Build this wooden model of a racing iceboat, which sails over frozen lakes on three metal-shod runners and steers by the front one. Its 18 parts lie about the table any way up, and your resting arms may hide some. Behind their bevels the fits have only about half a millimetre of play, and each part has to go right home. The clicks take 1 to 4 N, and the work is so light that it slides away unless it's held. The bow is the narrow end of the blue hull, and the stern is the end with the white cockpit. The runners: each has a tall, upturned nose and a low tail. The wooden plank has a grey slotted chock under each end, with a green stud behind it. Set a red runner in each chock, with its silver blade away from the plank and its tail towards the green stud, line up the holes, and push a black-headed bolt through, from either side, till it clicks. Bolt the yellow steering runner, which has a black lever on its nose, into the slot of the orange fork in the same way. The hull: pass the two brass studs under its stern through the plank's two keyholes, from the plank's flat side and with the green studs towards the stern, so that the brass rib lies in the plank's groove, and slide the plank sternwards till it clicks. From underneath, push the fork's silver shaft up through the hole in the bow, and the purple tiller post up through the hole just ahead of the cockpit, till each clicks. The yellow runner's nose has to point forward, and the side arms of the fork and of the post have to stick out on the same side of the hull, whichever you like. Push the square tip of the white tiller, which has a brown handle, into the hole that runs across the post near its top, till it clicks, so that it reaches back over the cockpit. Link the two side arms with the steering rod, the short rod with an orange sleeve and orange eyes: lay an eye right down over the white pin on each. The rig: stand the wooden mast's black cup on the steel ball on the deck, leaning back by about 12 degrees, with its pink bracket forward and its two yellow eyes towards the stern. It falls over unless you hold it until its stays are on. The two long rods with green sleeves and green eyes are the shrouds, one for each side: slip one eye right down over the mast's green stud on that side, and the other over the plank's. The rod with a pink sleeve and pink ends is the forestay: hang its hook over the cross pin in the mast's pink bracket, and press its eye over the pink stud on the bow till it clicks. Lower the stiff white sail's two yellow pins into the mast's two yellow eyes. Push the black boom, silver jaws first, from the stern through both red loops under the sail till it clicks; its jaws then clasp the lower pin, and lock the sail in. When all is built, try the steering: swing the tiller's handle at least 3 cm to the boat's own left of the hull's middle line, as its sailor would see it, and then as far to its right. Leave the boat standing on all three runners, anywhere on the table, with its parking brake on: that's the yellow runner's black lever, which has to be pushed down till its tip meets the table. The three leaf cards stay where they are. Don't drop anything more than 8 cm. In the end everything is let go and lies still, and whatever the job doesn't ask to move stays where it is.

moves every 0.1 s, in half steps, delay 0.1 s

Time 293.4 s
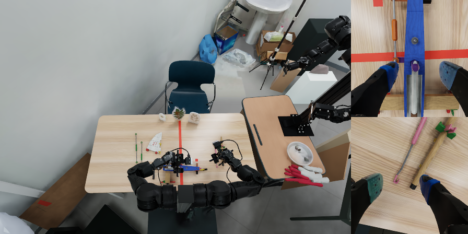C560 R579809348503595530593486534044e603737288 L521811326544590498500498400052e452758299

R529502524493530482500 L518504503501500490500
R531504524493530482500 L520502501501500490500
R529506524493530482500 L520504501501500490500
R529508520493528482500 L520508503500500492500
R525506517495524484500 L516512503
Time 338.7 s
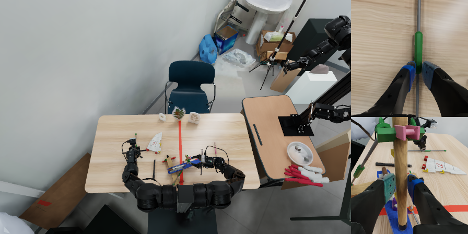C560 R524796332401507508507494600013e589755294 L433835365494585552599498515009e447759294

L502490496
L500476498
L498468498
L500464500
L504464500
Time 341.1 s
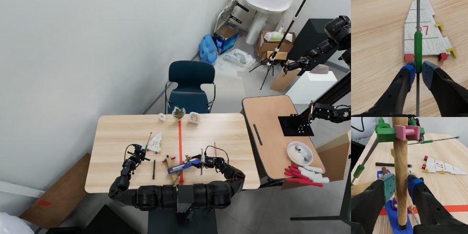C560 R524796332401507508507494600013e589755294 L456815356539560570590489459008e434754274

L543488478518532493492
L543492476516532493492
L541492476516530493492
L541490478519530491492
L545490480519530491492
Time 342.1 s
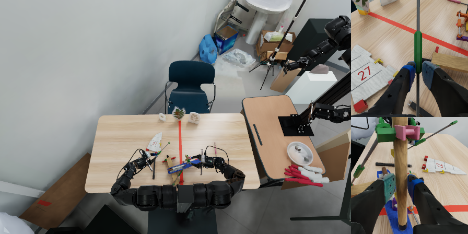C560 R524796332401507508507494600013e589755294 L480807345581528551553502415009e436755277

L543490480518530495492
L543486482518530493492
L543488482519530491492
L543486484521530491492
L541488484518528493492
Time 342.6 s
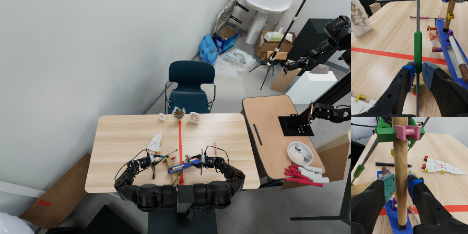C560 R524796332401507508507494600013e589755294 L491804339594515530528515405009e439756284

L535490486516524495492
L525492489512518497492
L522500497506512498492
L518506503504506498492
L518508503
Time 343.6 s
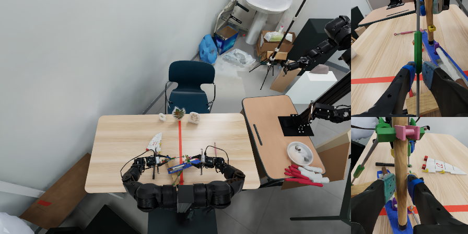C560 R524796332401507508507494600013e589755294 L501804338598509516513525404009e446760290

hold
hold
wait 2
L504504500
L506508502500502502492
L506510502498502504492
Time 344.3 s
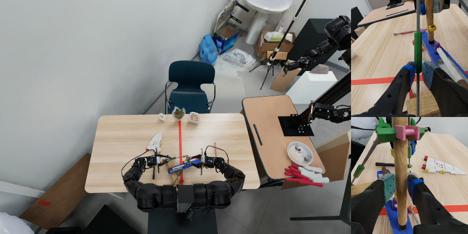C560 R524796332401507508507494600013e589755294 L502805338598509515512525404009e447760291

L504508504498500504492
L502506502
hold
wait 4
L496500498498500502492
L492498498
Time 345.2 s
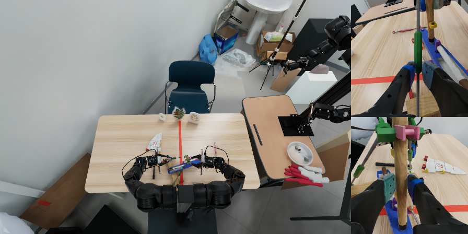C560 R524796332401507508507494600013e589755294 L503807338598512515512524404009e448760292

L496500498
L502502500
hold
hold
hold
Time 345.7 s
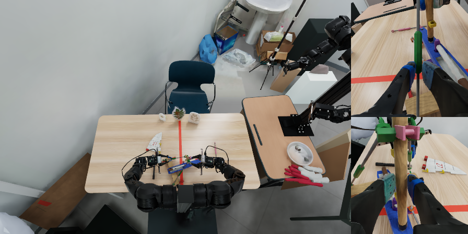C560 R524796332401507508507494600013e589755294 L503806338598512514511524404009e448760292

hold
L500502502
L502504502
L506504502
L506504502
L504504502500500502492
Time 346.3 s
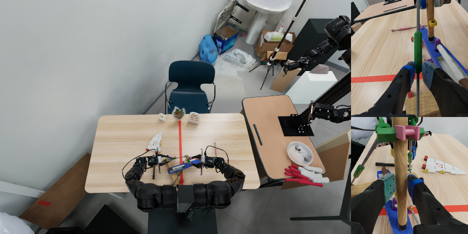C560 R524796332401507508507494600013e589755294 L503807339598511515512523403009e449761293

L502504502
L506506502
L508508504
L508508504
L506508502
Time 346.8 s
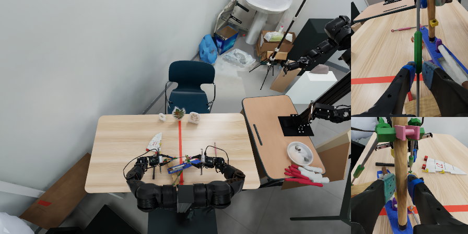C560 R524796332401507508507494600013e589755294 L505808339598512515512523403009e450761293

L504506502
hold
hold
hold
hold
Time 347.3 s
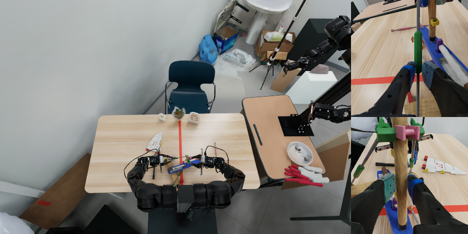C560 R524796332401507508507494600013e589755294 L506809339598512515512523403009e452762294

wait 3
R500500500500500498522 L500504500500500502514
R500500500500500498522 L500502500500500502508
R500500500500500500517 L500502500500500500505
L500496498
L502494498
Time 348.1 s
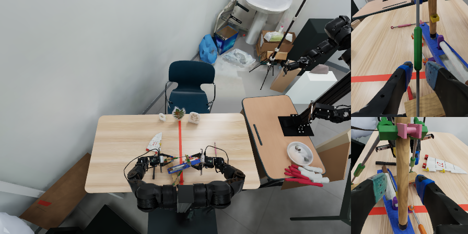C560 R524797332401508507507494600034e590755294 L505810340598514515512523403017e452762294

L502494498
L500494498
R530496500 L490494497
R560494497 L482492495
R572500498 L478492495
R558508505492516494500 L466490494
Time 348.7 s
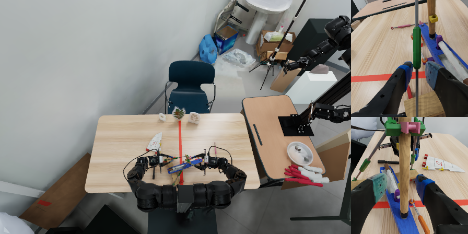C560 R533796331401507507507494600034e592753293 L503810339598514515512523403017e451761294

R547516513489528489500 L460488492
R542520510485530489500 L466482498504504500500
R535518514485532489500 L476478505508506502500
R533516514487532489500 L493470512512508501500
R533516512486530491500 L505470510514510501500
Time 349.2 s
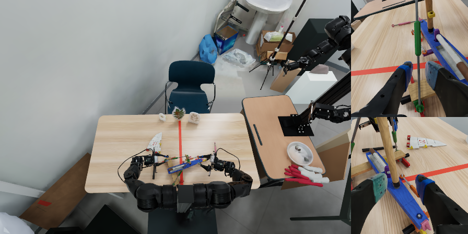C560 R543801336407520532533504594034e597749287 L496807340598515513508528404017e447758294

R533516514486532491500 L509470511514510501500
R533516514487532489500 L507470510512508503500
R533516514487530489500 L507470512512508503500
R533516514486530491500 L509470511514510501500
R535516514486532491500 L509470511514510501500
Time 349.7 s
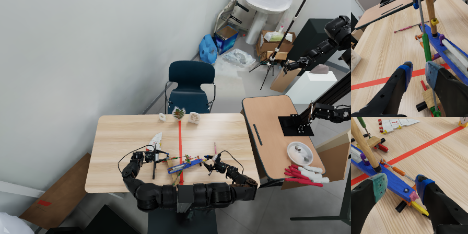C560 R552806341422533553559510580034e601746282 L499801343598518507500538408017e445756296

R535518514485532489500 L507472510512510503500
R533518514485532489500 L507472510512508503500
R531514514486530491500 L507472510514508503500
R533516512486530491500 L507472510514510501500
R535516514487532489500 L507470512512510501500
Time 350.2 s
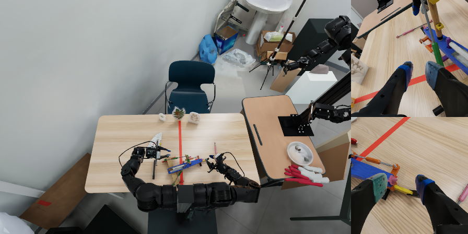C560 R561811345443548567580513558034e602744279 L500795346598522503492548413017e444753298

R533516514487532489500 L507470510512510503500
R533516514487530489500 L510472509512510503500
R533516514486530491500 L512472509512510501500
R533516514486532491500 L510472509512510503500
R531516514486532491500 L512472509512510503500
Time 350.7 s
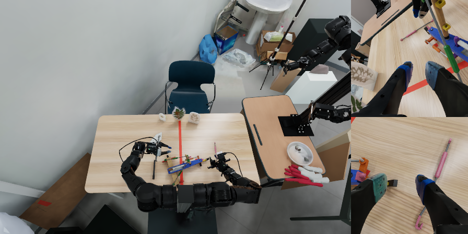C560 R571816350470561573595509531034e602744278 L502790349597525498484556419017e444750302

R527516513486532491500 L512470509514510501500
R527516515486532491500 L510472509512510501500
R525512517488528493500 L512474509512510501500
R513506513494518496500 L508480504508508500500
R507508514496510498500 L506486498504506500500
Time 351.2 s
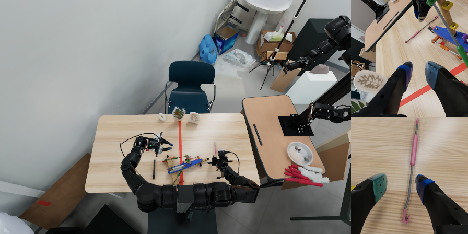C560 R578820352493571570600503507034e601747279 L504785352596529495477564426017e445747304

R505514514496508500500 L504490498
R505512516498506500500e484524499 L504488498502504498500
R503512512498506500500e486522495 L504490498
R505510510498506500500 L504492498502504498500
R506512508498504500500 L504492496
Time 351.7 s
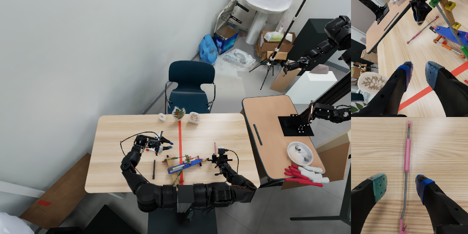C560 R580824355497573569600502502034e598750280 L504784353595530494475565428017e445746305

R503510510498504500500 L504490496502504498500
R501508510 L502490498
R500504506 L502492498
L500494496
L502496494
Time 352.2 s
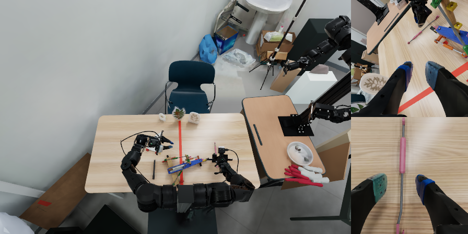C560 R581825357499573568600501500034e597752281 L504783353595530494475566429017e445746305

L502496494
L502496494
L500496494
L502496494
L502496494
L500496494
L502496494
L502496494
L500496494
L502496494
R499510510500502500500 L502496494
R499522520 L500496494
R499526524 L500496494
